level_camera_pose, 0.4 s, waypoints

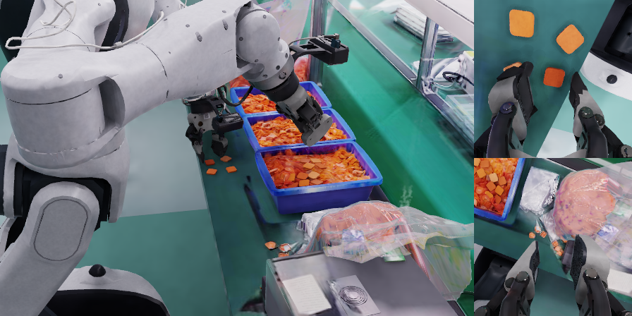R 127 487 926, 49 82 29, 51 0 -86, 36. L -69 767 1320, 15 95 -26, -86 1 -50, 36. Camera 787, 0 51 86, 100 0 0
R532622481549582529551500414036 L483692580515595474414501450036

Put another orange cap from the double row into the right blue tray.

R532622481549582529551500414037 L482693580515595474414500450037
